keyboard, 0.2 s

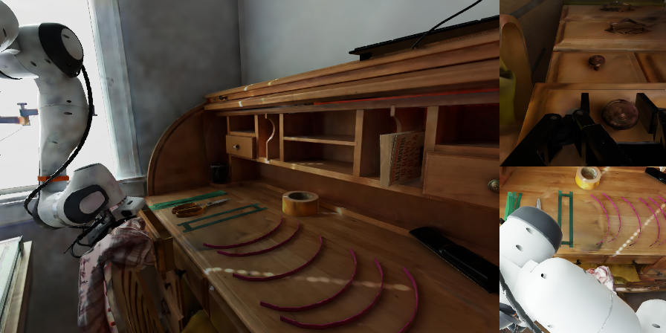R -363 441 748, 30 93 20, -57 0 82, 51. Camera 316, -1 20 98, 100 4 0

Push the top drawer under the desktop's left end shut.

> d7 f1 w5 x1
